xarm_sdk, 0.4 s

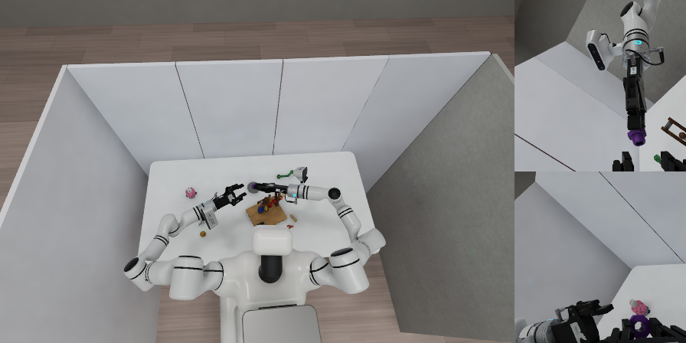R 391 8 282, 28 92 -26, 60 -39 -70, 25. L 376 79 276, 51 -86 -10, -53 -22 -82, 39. Camera -120 43 1356, 48 -3 -88, -4 -100 1
right.set_servo_cartesian([391.1, 7.7, 281.6, -110.6, -41.5, -3.2])
right.set_gripper_position(342)
left.set_servo_cartesian([376.0, 79.3, 276.0, -96.6, -34.5, -145.6])
left.set_gripper_position(528)

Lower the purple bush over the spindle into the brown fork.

right.set_servo_cartesian([387.1, 4.4, 287.0, -126.8, -43.5, 13.9])
right.set_gripper_position(0)
left.set_servo_cartesian([377.5, 106.7, 283.9, -98.4, -26.7, -145.1])
left.set_gripper_position(412)
